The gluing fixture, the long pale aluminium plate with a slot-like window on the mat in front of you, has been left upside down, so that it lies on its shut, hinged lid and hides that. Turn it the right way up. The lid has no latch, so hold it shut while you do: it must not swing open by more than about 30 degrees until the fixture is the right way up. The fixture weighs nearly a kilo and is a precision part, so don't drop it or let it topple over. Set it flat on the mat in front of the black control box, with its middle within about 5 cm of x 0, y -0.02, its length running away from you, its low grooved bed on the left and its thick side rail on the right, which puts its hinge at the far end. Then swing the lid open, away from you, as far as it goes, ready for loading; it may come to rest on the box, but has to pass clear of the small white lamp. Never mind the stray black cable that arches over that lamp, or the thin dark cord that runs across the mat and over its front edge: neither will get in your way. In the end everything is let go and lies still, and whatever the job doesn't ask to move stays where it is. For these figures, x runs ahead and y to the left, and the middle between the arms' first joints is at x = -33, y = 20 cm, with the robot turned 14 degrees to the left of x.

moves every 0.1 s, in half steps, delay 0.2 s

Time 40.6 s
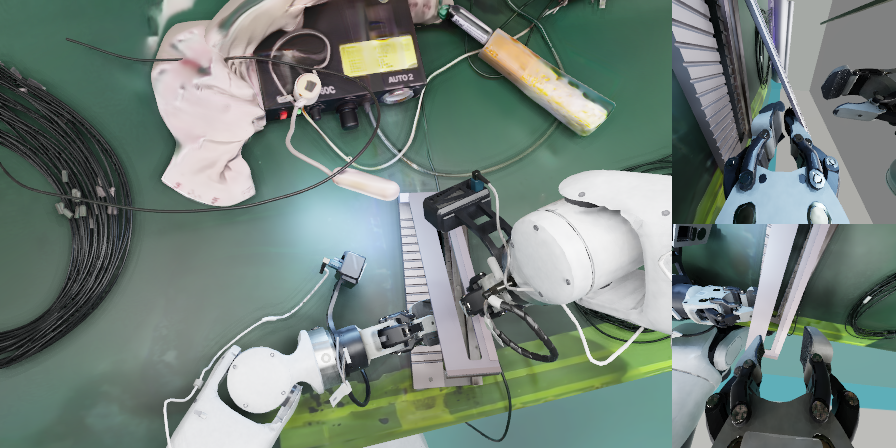C579 R567676256499599488588507547050e609551238 L559692250595500532496401510000e461656172

R546500503538446524500
R546504497536446522500
R546506495536448522500
R539510488536446522500
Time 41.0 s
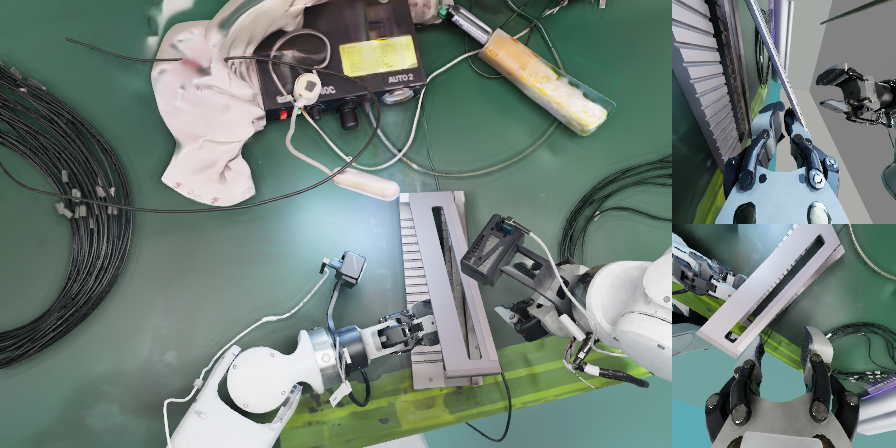C579 R575676258480597512557502582050e617547222 L559692250595500532496401510000e461656172

R539514488536448522500e510512500
R528518481536446522500e517528516
R528522475535446519500
R518526471534446523500
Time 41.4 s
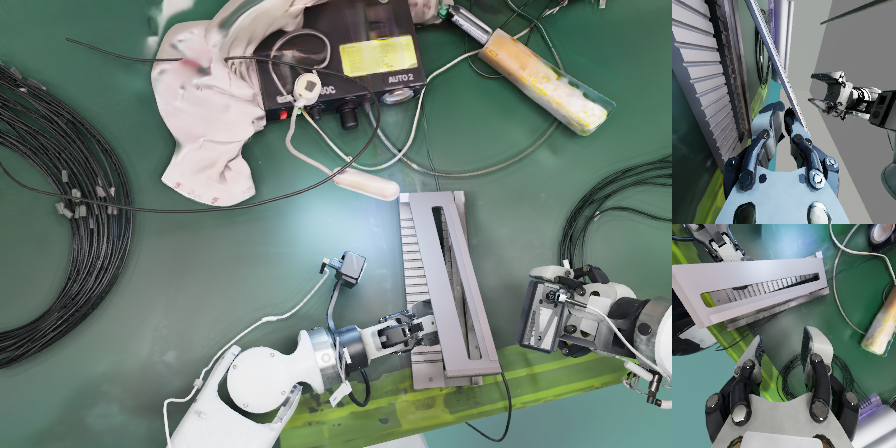C579 R581678257455586525519481596050e619548218 L559692251595500532496401510000e461656172

R516528473536444524500
R508530469536444522500e532578521
R504530470536444522500e529580520
R494530470531450519500
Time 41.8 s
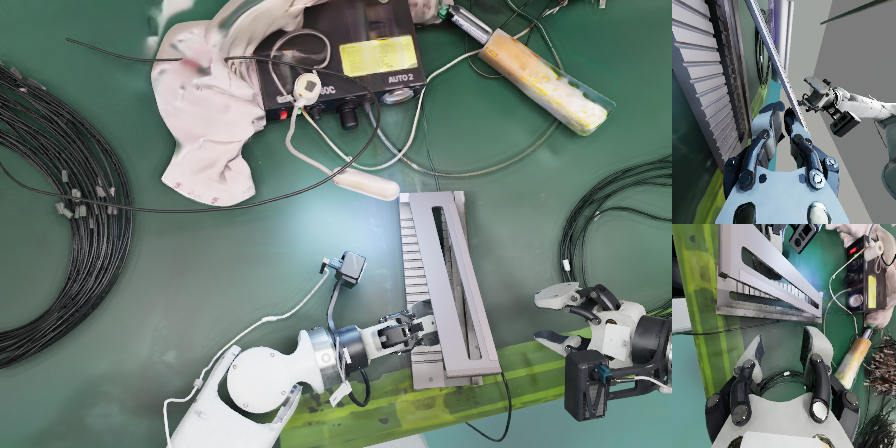C579 R584682251431569522484455588050e626560221 L559692251595500532496401510000e461656172

R484528478527460516500
R469516490516478511500
R463510501505496505500
R475502503
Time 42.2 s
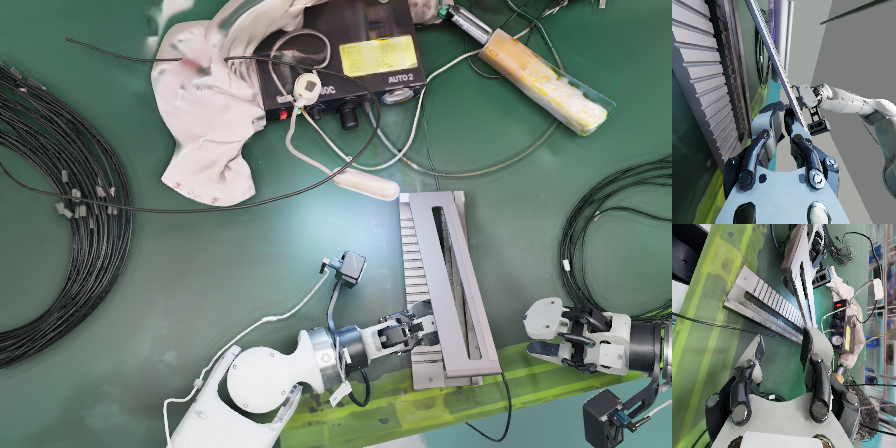C579 R582687245418556510465435567050e631573222 L559692251595500532496401510000e461656172

R488498498e496498509
R498500500e496498509
hold
hold
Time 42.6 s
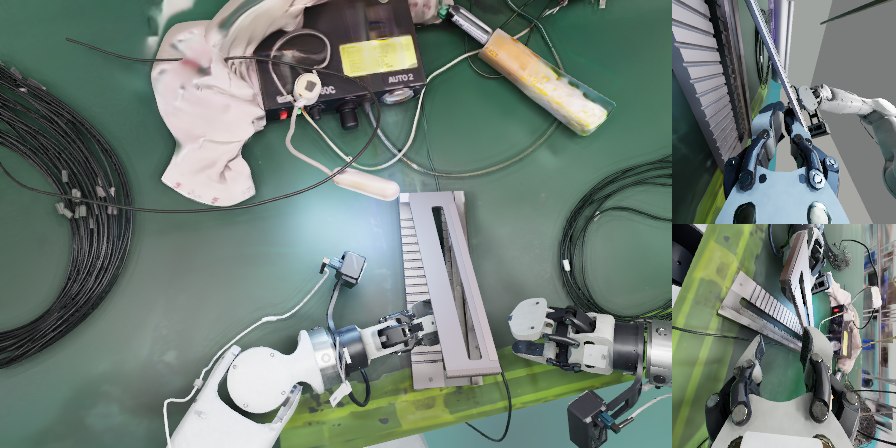C579 R578688245417554510465434566050e631575223 L559692251595500532496401510000e461656172

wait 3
R483498503
R466496505
R448494506498498500500
R439494508
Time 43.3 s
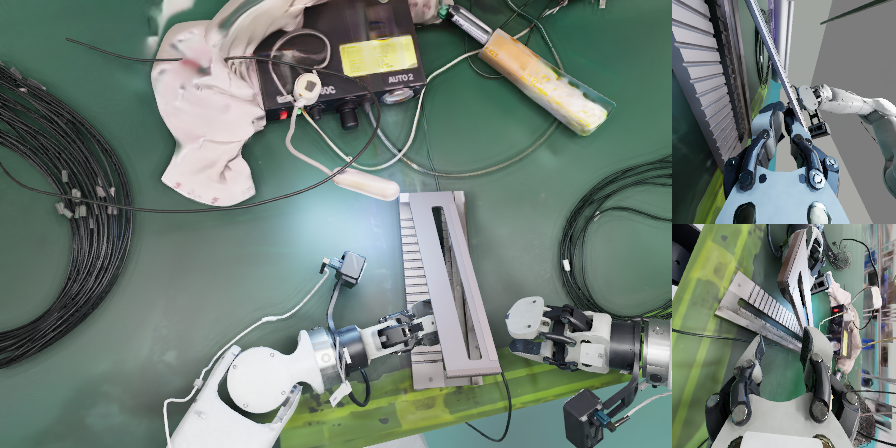C579 R576688246417554511465434566050e631575223 L559692251595500532496401510000e461656172

R449492508
R465494503500500502500e494498511
R484496501e493496513
R495500497
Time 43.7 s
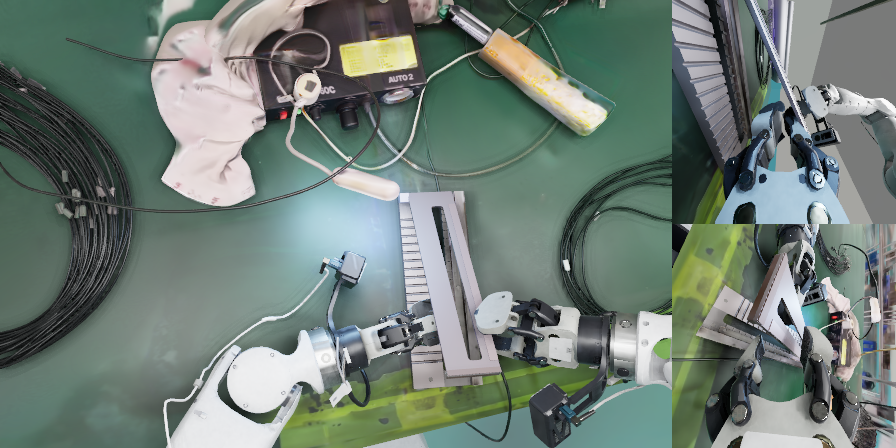C579 R566687248417555510465434567050e631575224 L559692251595500532496401510000e461656172

hold
hold
R500500500500500500495 L500500500500500500507
R500500500500500500495
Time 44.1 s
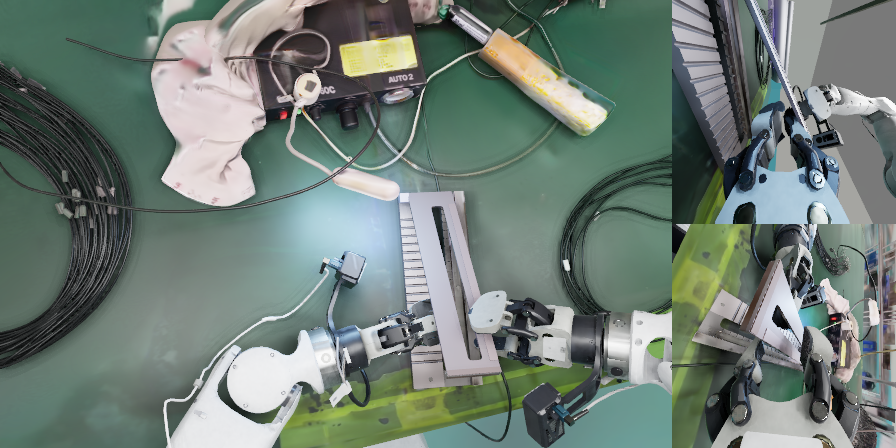C579 R565687247417555510465434567050e630575225 L559692251595500532496401510000e461656172

R500500500500500500494
R500500500500500500494
R500500500500500500494
R500500500500500500494
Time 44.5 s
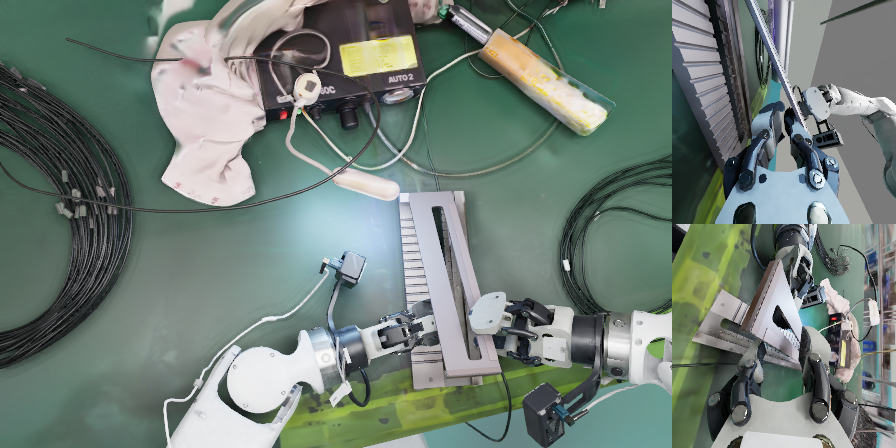C579 R565687247417555510465434567044e630575225 L559692251595500532496401510000e461656172

R500500500500500500494
R500500500500500500494
R500500500500500500494
R500500500500500500494
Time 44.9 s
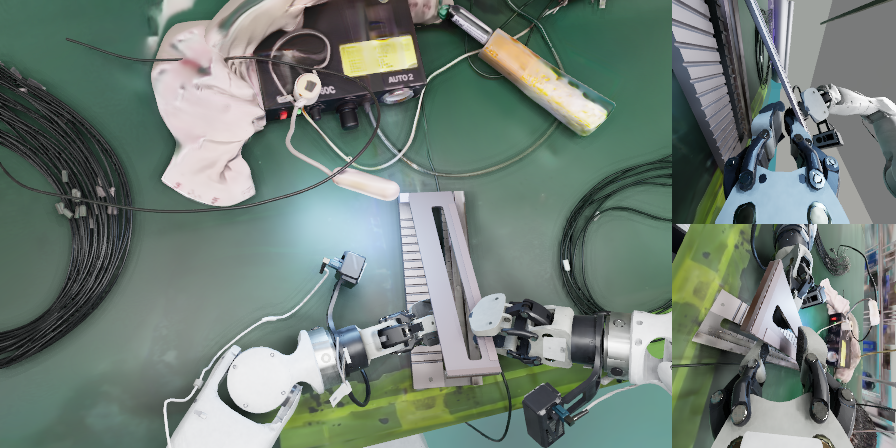C579 R565687247417555510465434567036e630575225 L559692251595500532496401510000e461656172

hold
hold
hold
hold
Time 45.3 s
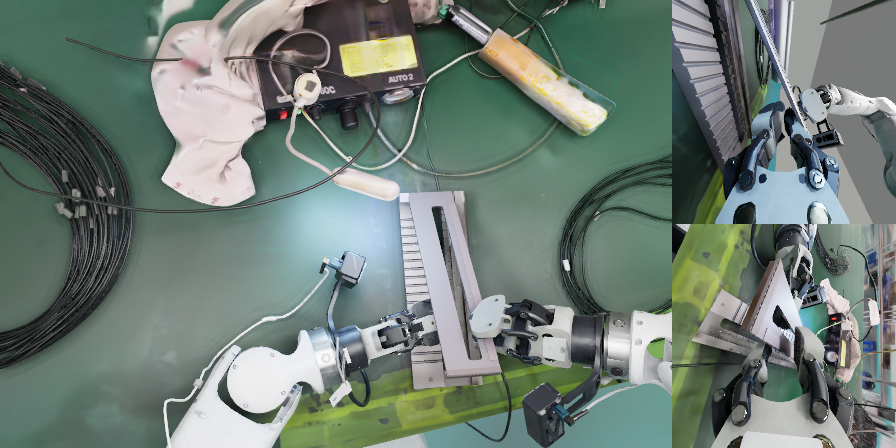C579 R565687247417555510465434567030e630575225 L559692251595500532496401510000e461656172

hold
R500484510494504501500
R500466520487508502500
R497448542483510503500
R496438558481512504500
R496434579480516508500
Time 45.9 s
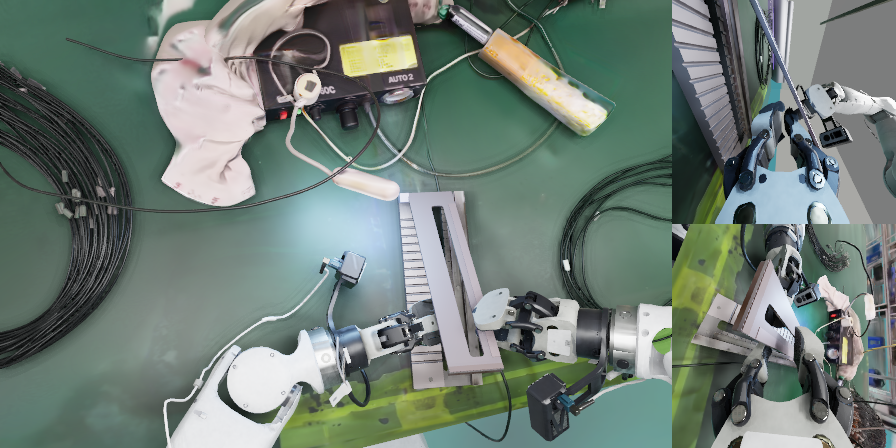C579 R565683250417555510469440573030e629571226 L559692251595500532496401510000e461656172

R496438589476518509500e480472516
R498450602475522513500e485494523 L483496494
R497464604472522515500 L464494488e461508482
R497482605470526516500 L437496479e444510464
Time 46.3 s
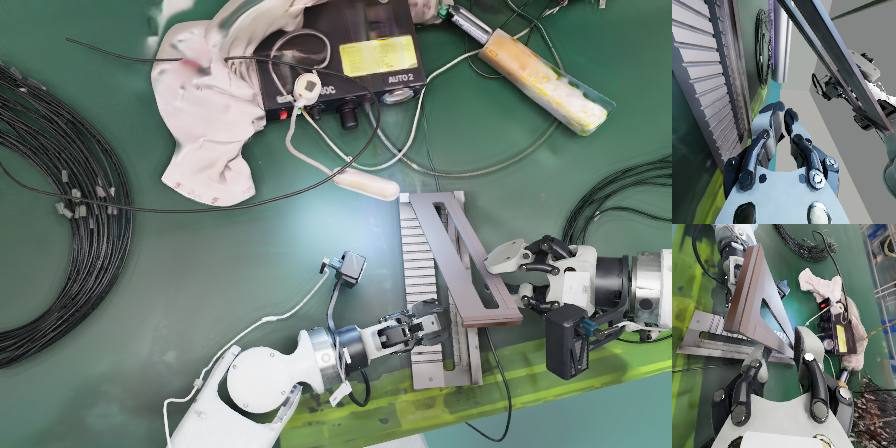C579 R564670266415551511483453587030e626566227 L559691250595499532496401509000e460656172

R494490611470530518500 L422496470
R495506603468534518500 L409492467
R496516597467536520500e499564526 L403490466
R493524582465536521500e483550541 L412492470
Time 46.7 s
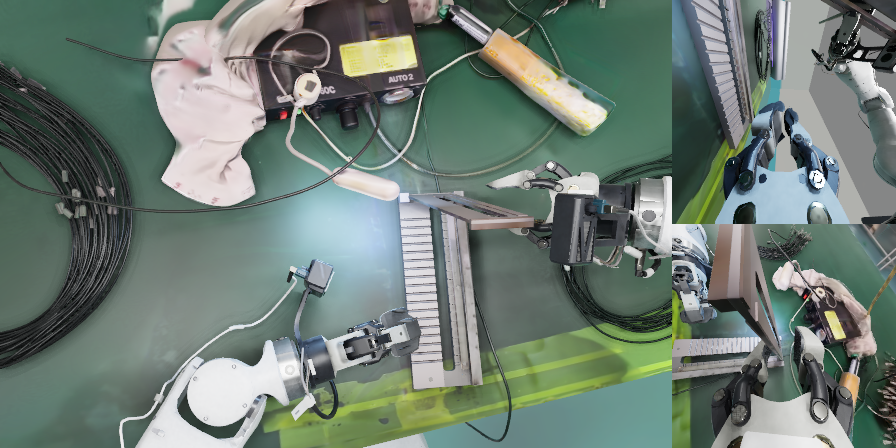C579 R562666288412544517507475597030e627575231 L546689246595499532496401509000e450658165

R490536567461534521500 L424492474
R491538555461530521500 L447496481
R492540549461528521500 L462500486
R495538546459528522500 L482500490
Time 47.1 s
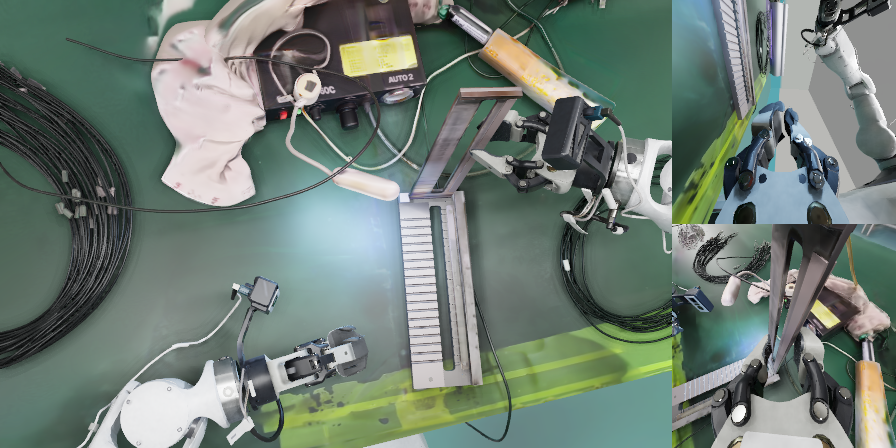C579 R561670306411535531535504594030e624585238 L530686241595499532496400509000e439657156

R495538542459526522500 L493504494
R497540542459524520500 L498504498
R497542542459524520500 L498504498
R497546544459524522500e466548526 L498504498
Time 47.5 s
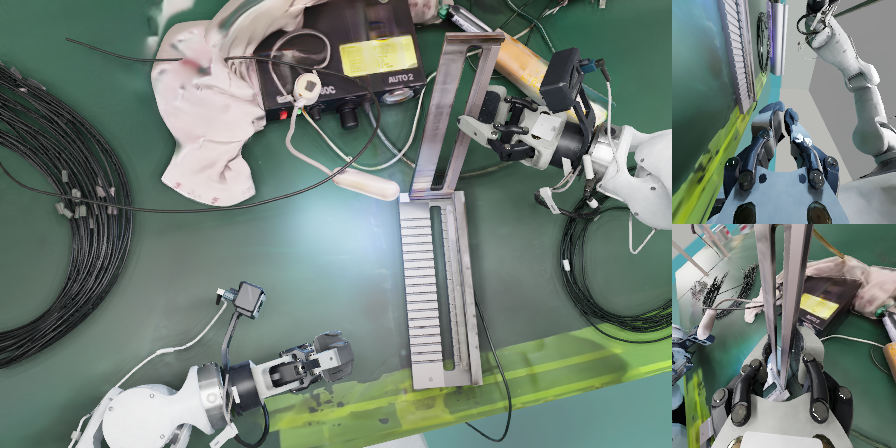C579 R560676317413530540550539578030e616591247 L526686240595499532496400509000e437656154

R497550544459524522500e489564502 L498504498
R497552544459526522500
R499550545460528525500
R499548535467524520500
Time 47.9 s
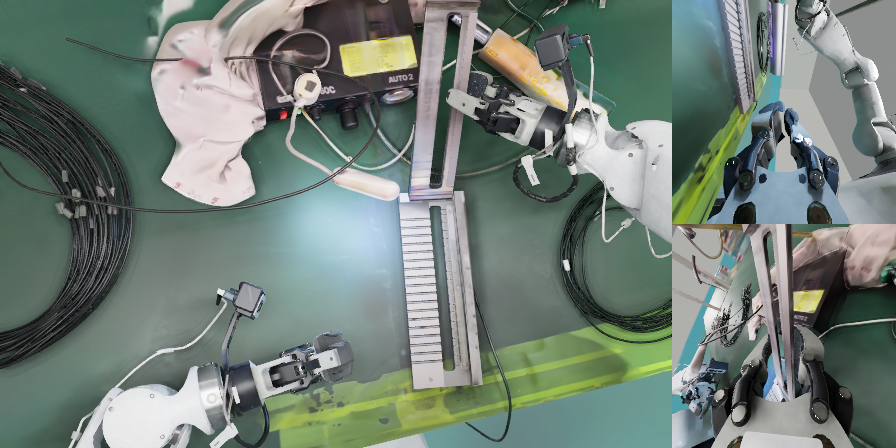C579 R559685327417530547553568551030e610601251 L526686240595499532496400509000e437656154

R496544522474516515500
R497534514482510510500e490546490
R498526510486508507500e497538485
R500514508493508507500
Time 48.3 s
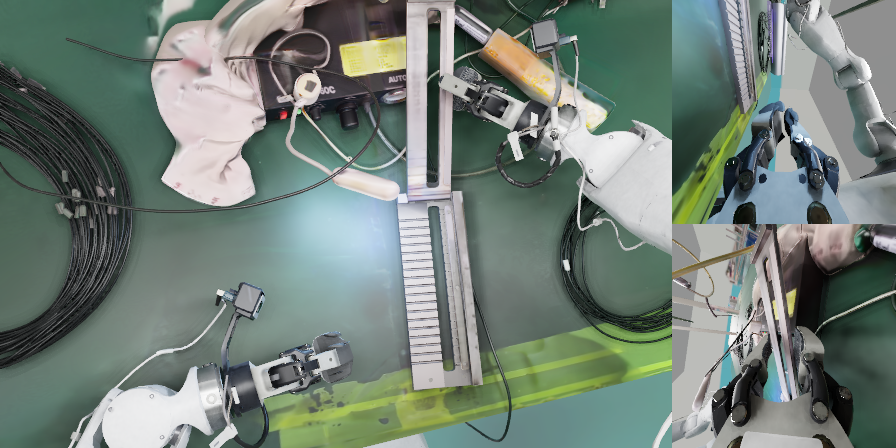C579 R559694334421531553549583525030e606612251 L526686240595500532496401509000e437656154

R501510506495506505500
R499504504
hold
hold
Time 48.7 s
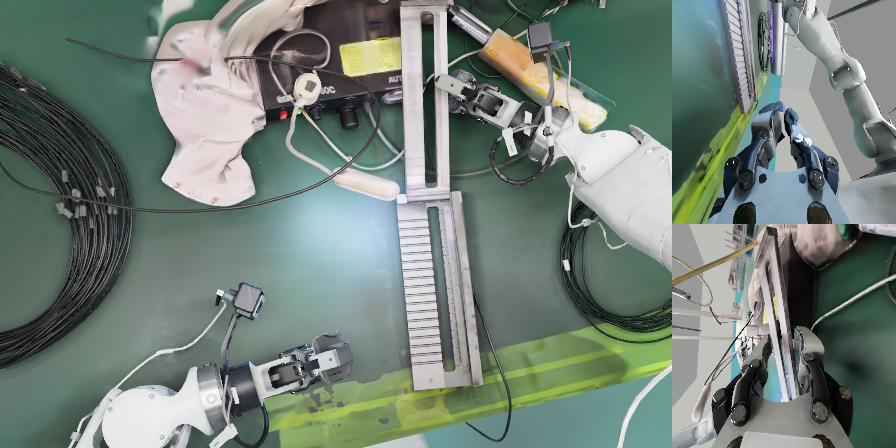C579 R559697335422531555547587518030e606617250 L526686240595500532496401509000e437656154

hold
R498498502500500500522
R498498500500500500522
R500498500500500500513
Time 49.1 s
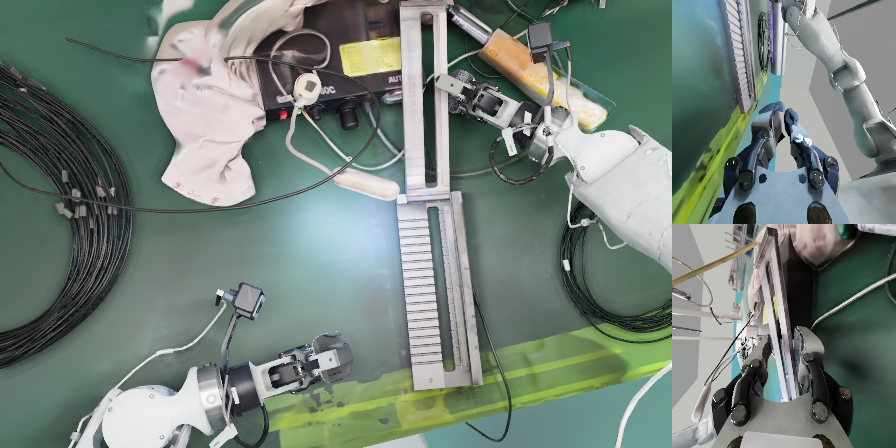C579 R559697335422531555547587517033e606617250 L526686240595500532496401509000e437656154

hold
hold
hold
hold
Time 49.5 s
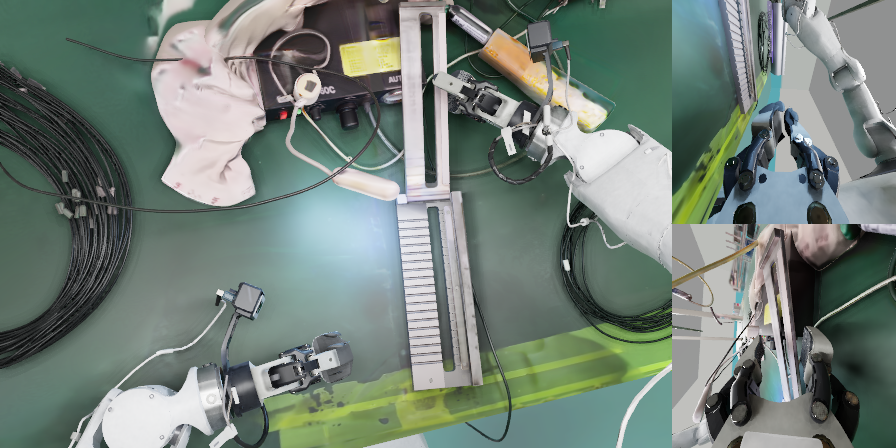C579 R559697335422531555546587518050e606617249 L526686240595500532496401509000e437656154

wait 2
R515500489
R531500478
R554500464
R567498454
R574480450e566478448
R572460449e574466438
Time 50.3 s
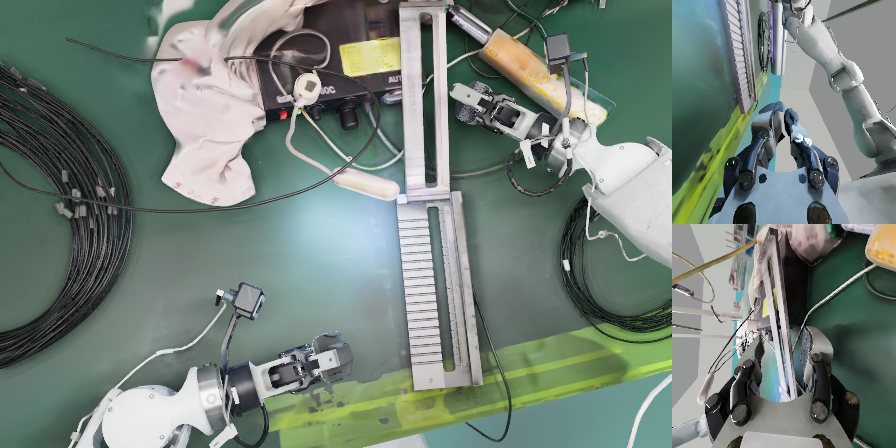C579 R567696330422530555546587518050e611615246 L526686240595500532496401509000e437656154

R555436469
R533434478
R515442489
R511458494
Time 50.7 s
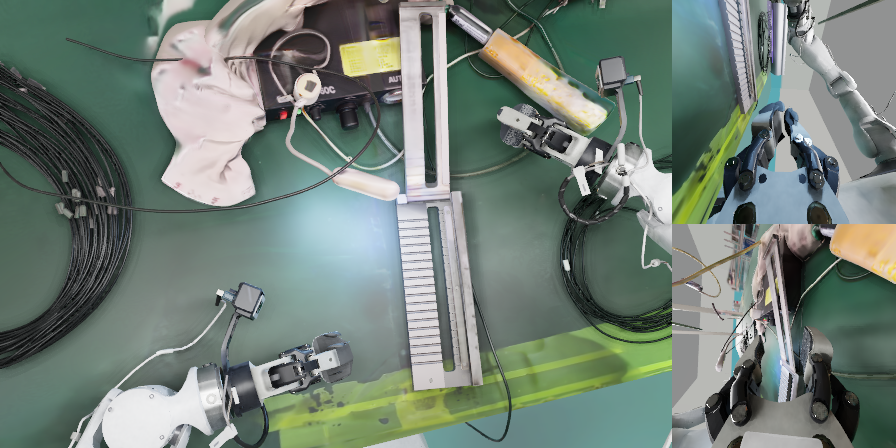C579 R580689320423532555547586517050e623608236 L526686240595500532496401509000e437656154

R505480497
R500492502
R498496502
hold
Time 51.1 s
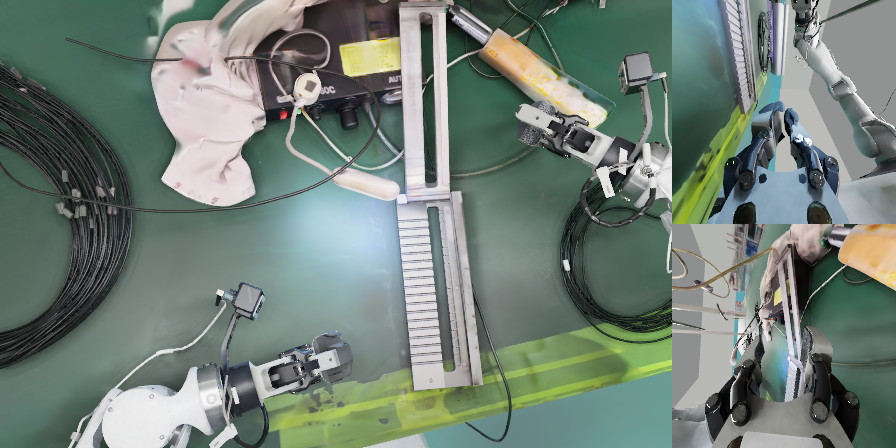C579 R582682319422531555547587517050e627604232 L526686240595500532496401509000e437656154

hold
hold
hold
hold
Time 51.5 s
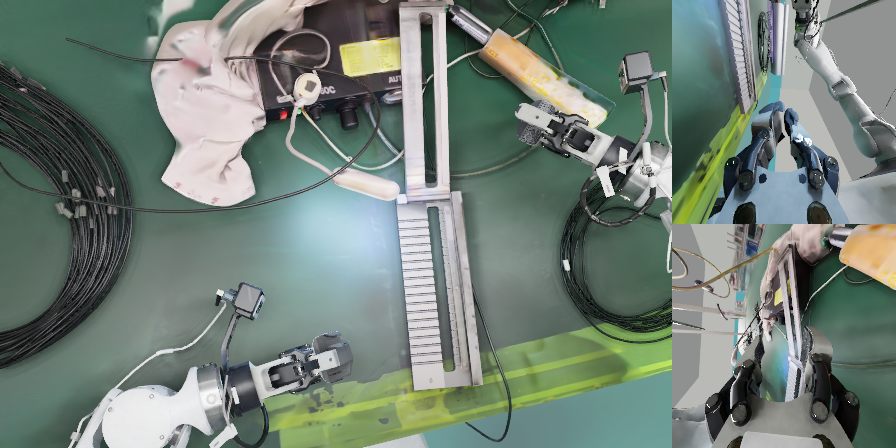C579 R582682319422531555547587517050e627604232 L526686240595500532496401509000e437656154

hold
hold
hold
hold
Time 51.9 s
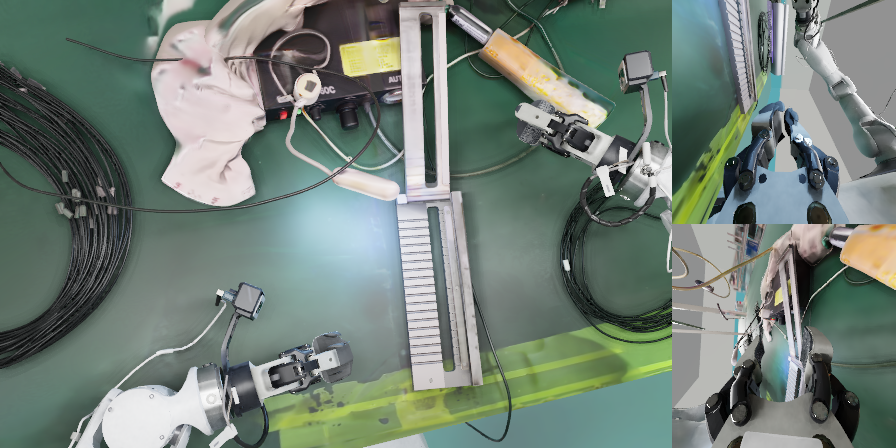C579 R582682319422531555547587517050e627604232 L526686240595500532496401509000e437656154

hold
hold
hold
hold
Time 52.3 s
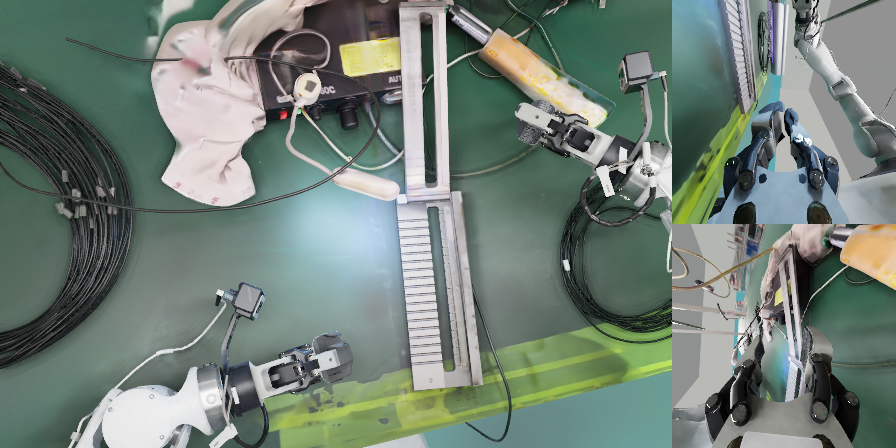C579 R582682319422531555547587517050e627604232 L526686240595500532496401509000e437656154

done
